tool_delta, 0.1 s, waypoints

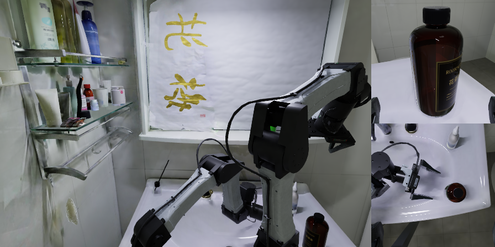R 388 246 570, 5 89 46, 99 1 -13, 98. L 385 576 624, 90 9 -42, -42 -1 -91, 97. Camera 665, 0 28 96, 100 1 0

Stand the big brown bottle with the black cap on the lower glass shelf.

R500500500501500500500 L486501506497500501501
